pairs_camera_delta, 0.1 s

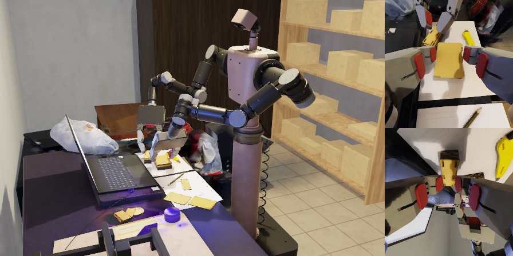R -230 123 2031, -3 91 -42, 100 1 -6, 32. L -153 146 1970, -24 43 87, 95 -9 31, 70. Camera 859, 0 -94 -34

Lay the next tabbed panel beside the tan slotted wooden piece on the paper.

R: position x=+0 y=+0 z=+0 rotation rx=+0.0 ry=-0.1 rz=+0.0 grip=-1 | L: position x=+0 y=+0 z=+0 grip=-1
